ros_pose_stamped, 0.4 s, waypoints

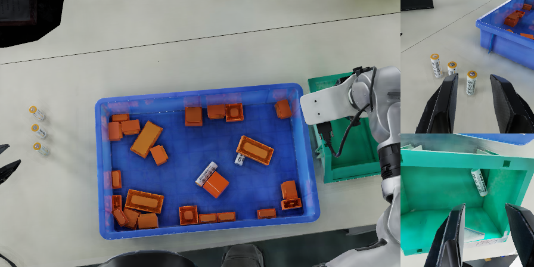R 331 -308 101, 25 1 -97, 95 19 25, 36. L 288 258 93, 55 -78 -30, -81 -58 1, 29. Camera 75 -42 932, 26 -2 -97, -9 -100 0
right_pose: {position: {x: 0.3312, y: -0.3083, z: 0.1014}, orientation: {x: 0.632, y: 0.765, z: 0.084, w: 0.094}}
right_gripper: {position: 0.0358}
left_pose: {position: {x: 0.2879, y: 0.2582, z: 0.0927}, orientation: {x: 0.719, y: -0.364, z: 0.525, w: 0.275}}
left_gripper: {position: 0.0289}

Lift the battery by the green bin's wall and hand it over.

right_pose: {position: {x: 0.3396, y: -0.3070, z: 0.0751}, orientation: {x: 0.626, y: 0.769, z: 0.085, w: 0.098}}
right_gripper: {position: 0.0306}
left_pose: {position: {x: 0.2858, y: 0.2561, z: 0.0992}, orientation: {x: 0.701, y: -0.399, z: 0.524, w: 0.273}}
left_gripper: {position: 0.0297}
